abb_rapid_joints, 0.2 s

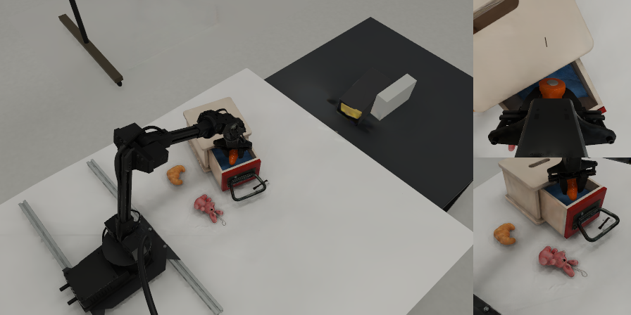R joints 6 14 12 7 52 -44, 363 51 97, 17 11 -98, 70 -71 4, 27. Camera -75 -489 1005, 38 46 -80, 77 -64 0
MoveAbsJ [6.1,14.2,12.1,7.4,52.1,-43.6], vmax, fine, tool0;
g_MoveTo 27.3;

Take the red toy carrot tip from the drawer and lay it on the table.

MoveAbsJ [6.2,10.1,8.1,6.3,58.9,-42.1], vmax, fine, tool0;
g_MoveTo 0.0;
